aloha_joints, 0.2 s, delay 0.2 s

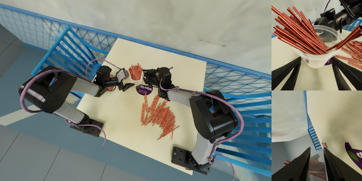R joints 37 124 65 35 -22 95, 408 73 99, 46 81 -37, -39 -19 -90, 32. L joints -11 98 24 47 39 16, 337 136 101, 55 -76 -35, -80 -60 2, 74. Camera 40 12 699, 36 11 -93, 29 -96 0
[-0.194, 1.714, 0.418, 0.825, 0.683, 0.287, 0.83, 0.646, 2.165, 1.135, 0.618, -0.383, 1.657, 0.36]

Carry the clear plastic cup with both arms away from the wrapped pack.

[-0.196, 1.723, 0.429, 0.829, 0.692, 0.289, 0.83, 0.652, 2.173, 1.142, 0.599, -0.406, 1.660, 0.35]
